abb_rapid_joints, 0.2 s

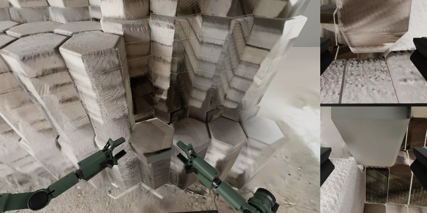R joints 83 -84 -110 -104 16 4 -94, 485 -105 554, 81 58 -10, 8 6 99, 74. L joints 74 57 -20 -100 88 34 -37, 515 138 556, 68 -73 -12, -9 9 -99, 74. Torso joints 260. Base. Head -4 42. Camera 103 -7 1151, 75 -4 -66, -5 -100 0
T_ROB_R: MoveAbsJ [83.0,-83.5,-110.0,-103.7,15.6,4.4,-93.6], vmax, fine, tool0;
T_ROB_R: g_MoveTo 73.9;
T_ROB_L: MoveAbsJ [74.3,56.7,-20.2,-99.8,88.1,34.0,-36.7], vmax, fine, tool0;
T_ROB_L: g_MoveTo 74.0;
Set_torso [260.0];
Set_base [0.0,0.0,0.0];
Set_head [-4.0,42.0];

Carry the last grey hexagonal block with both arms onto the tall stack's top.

T_ROB_R: MoveAbsJ [83.8,-82.6,-110.0,-103.9,16.0,5.3,-93.4], vmax, fine, tool0;
T_ROB_R: g_MoveTo 75.3;
T_ROB_L: g_MoveTo 75.3;
Set_head [-3.9,41.9];
